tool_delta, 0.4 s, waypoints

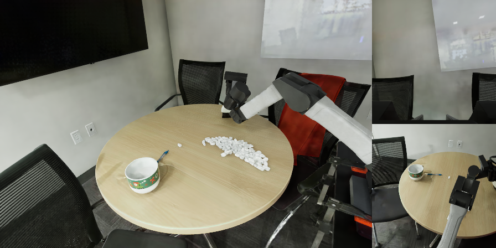R 223 323 918, 37 -30 88, 93 13 -35, 33. Camera 548, -5 49 87, 100 10 0

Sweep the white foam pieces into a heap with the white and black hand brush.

R496500490499499500494
